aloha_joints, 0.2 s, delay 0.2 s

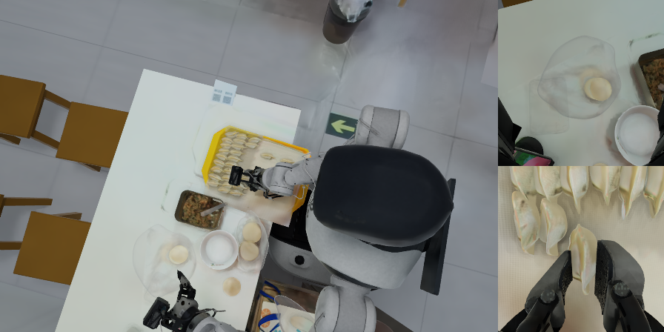R joints -94 -85 55 -117 -104 31 78, 325 -68 64, 51 2 -86, 5 -100 0, 19. L joints 81 -51 -111 -125 35 -4 -73, 461 346 352, 80 -23 -56, -27 -96 1, 120. Camera 289 85 1365, 3 -15 -99, -97 -26 1
[1.411, -0.886, -1.938, -2.180, 0.606, -0.068, -1.278, 1.00, -1.637, -1.484, 0.958, -2.049, -1.815, 0.541, 1.359, 0.16]

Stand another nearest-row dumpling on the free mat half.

[1.411, -0.886, -1.938, -2.180, 0.606, -0.068, -1.278, 1.00, -1.801, -1.353, 0.910, -2.206, -1.751, 0.382, 1.290, 0.14]
